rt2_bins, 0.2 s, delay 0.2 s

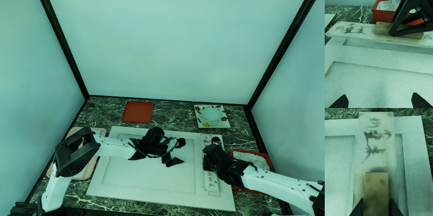R 280 -236 86, 66 4 -75, -2 -100 -7, 29. L 294 -94 82, 14 -87 -48, -99 -15 -1, 79. Camera -111 -31 817, 69 5 -72, 8 -100 1

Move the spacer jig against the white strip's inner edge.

0 127 135 128 126 130 127 208 129 147 128 130 131 139 40
